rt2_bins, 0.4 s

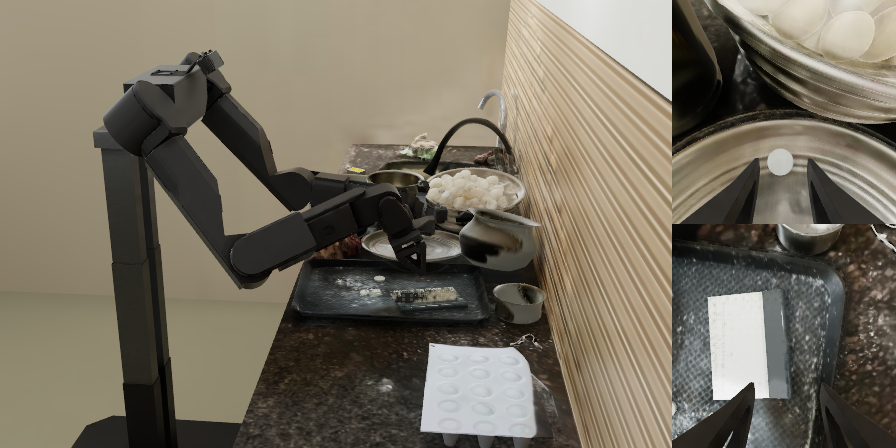R 575 -154 113, 43 9 -90, 18 -98 -1, 50. L 595 295 30, 33 72 -62, 92 -38 6, 37. Camera 558 -1768 796, -9 93 -34, 99 10 0

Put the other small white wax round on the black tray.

0 128 128 128 128 128 128 127 130 132 118 128 131 127 158
